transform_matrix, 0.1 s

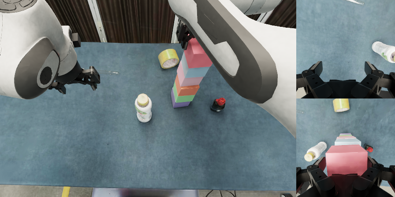R 575 -166 395, -3 0 -100, 16 -99 0, 81. L 467 193 306, -1 0 -100, 16 -99 0, 85. Camera 206 -26 869, 38 1 -92, 2 -100 0
right matrix: 0.986 0.162 -0.031 0.575 0.162 -0.987 -0.002 -0.166 -0.031 -0.003 -1.000 0.395; gripper: 0.081
left matrix: 0.987 0.162 -0.007 0.467 0.162 -0.987 0.004 0.193 -0.006 -0.005 -1.000 0.306; gripper: 0.085

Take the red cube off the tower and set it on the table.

right matrix: 0.987 0.162 0.002 0.574 0.162 -0.987 -0.001 -0.167 0.002 0.001 -1.000 0.398; gripper: 0.040
